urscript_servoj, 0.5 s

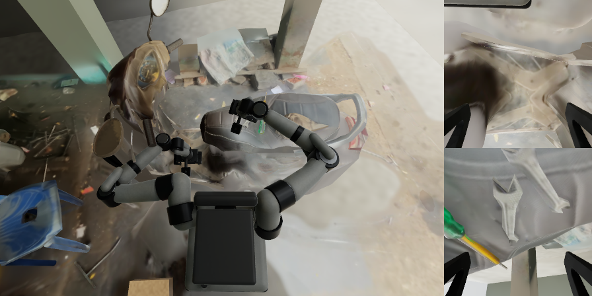R joints -73 49 -51 -117 -31 -12 -93, 480 -92 85, 42 -21 -88, 41 91 -2, 89. L joints -16 82 -15 -141 -20 -48 -86, 305 192 -105, -2 0 -100, -4 100 0, 89. Camera -177 -9 975, 47 3 -88, 2 -100 -2
servoj([-1.2811, 0.8550, -0.8916, -2.0368, -0.5490, -0.2148, -1.6317]) # right
rq_move(2) # right
servoj([-0.2814, 1.4240, -0.2595, -2.4653, -0.3453, -0.8330, -1.4973]) # left
rq_move(2) # left

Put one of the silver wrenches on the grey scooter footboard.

servoj([-1.2979, 0.8764, -0.9574, -2.0444, -0.5708, -0.1836, -1.5812]) # right
rq_move(127) # right
